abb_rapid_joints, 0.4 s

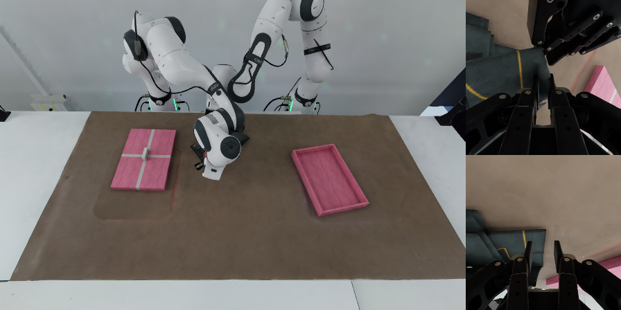R joints 23 34 8 -89 -7 92 -1, 476 -136 33, -41 -29 -86, 59 -81 -1, 31. L joints -104 23 48 -122 42 168 -147, 424 -131 79, 61 -22 -76, 52 -60 60, 12. Camera 1056 -56 894, -58 4 -81, 2 100 3
T_ROB_R: MoveAbsJ [23.4,33.8,8.3,-89.1,-6.5,91.7,-0.8], vmax, fine, tool0;
T_ROB_R: g_MoveTo 31.0;
T_ROB_L: MoveAbsJ [-104.0,22.8,48.0,-121.9,42.4,168.3,-146.6], vmax, fine, tool0;
T_ROB_L: g_MoveTo 11.7;

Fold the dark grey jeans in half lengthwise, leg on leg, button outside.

T_ROB_R: MoveAbsJ [23.3,33.7,8.1,-92.1,-6.7,94.8,0.0], vmax, fine, tool0;
T_ROB_L: MoveAbsJ [-106.0,23.7,50.2,-122.2,39.5,168.8,-144.4], vmax, fine, tool0;
T_ROB_L: g_MoveTo 0.0;
